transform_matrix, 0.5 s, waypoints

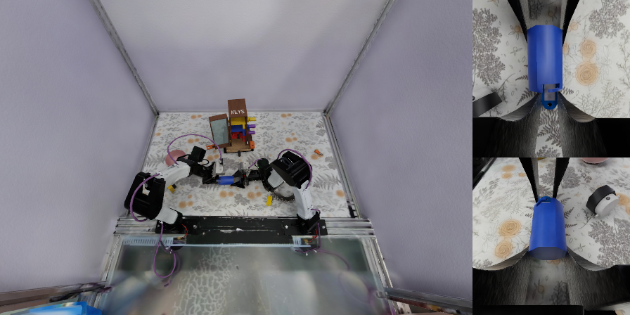R 238 42 19, -5 99 -13, 100 5 0, 46. L 229 123 39, 1 -71 -70, -100 -3 1, 22. Camera -173 -1 957, 51 2 -86, 1 -100 -2
right matrix: -0.009 0.999 -0.048 0.238 0.132 0.048 0.990 0.042 0.991 0.003 -0.133 0.019; gripper: 0.046
left matrix: 0.030 -0.999 0.011 0.229 -0.699 -0.029 -0.715 0.123 0.715 0.014 -0.699 0.039; gripper: 0.022

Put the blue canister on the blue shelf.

right matrix: -0.010 0.999 -0.048 0.238 0.132 0.048 0.990 0.042 0.991 0.003 -0.132 0.019; gripper: 0.000
left matrix: 0.036 -0.999 0.021 0.230 -0.696 -0.040 -0.717 0.124 0.717 0.011 -0.697 0.038; gripper: 0.000
